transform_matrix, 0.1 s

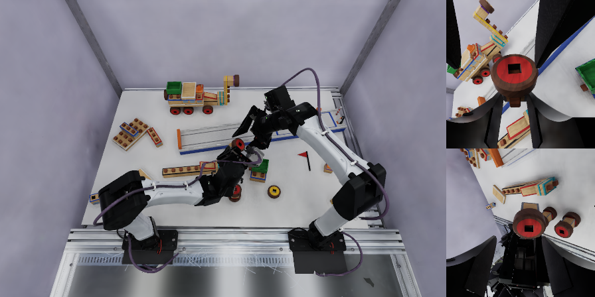R 293 -35 240, 26 61 -75, -27 -70 -66, 65. L 282 1 182, 94 -26 -20, -33 -72 -61, 31. Camera -173 15 960, 51 2 -86, 1 -100 -2
right matrix: 0.927 -0.272 0.258 0.293 -0.375 -0.697 0.611 -0.035 0.014 -0.663 -0.749 0.240; gripper: 0.065
left matrix: -0.013 -0.331 0.944 0.282 -0.643 -0.720 -0.261 0.001 0.765 -0.610 -0.204 0.182; gripper: 0.031

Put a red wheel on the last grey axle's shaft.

right matrix: 0.927 -0.300 0.226 0.293 -0.375 -0.725 0.577 -0.031 -0.009 -0.620 -0.785 0.220; gripper: 0.066
left matrix: -0.028 -0.314 0.949 0.282 -0.613 -0.745 -0.265 -0.004 0.790 -0.589 -0.172 0.193; gripper: 0.000
